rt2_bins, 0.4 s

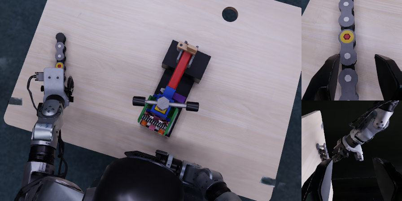R 120 70 122, -2 100 2, 2 -2 100, 46. L 256 321 59, 69 25 -67, 29 -96 -6, 40. Camera 112 11 1082, 16 5 -99, 32 -95 0

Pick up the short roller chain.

0 128 128 128 128 128 128 109 130 133 124 119 133 133 128
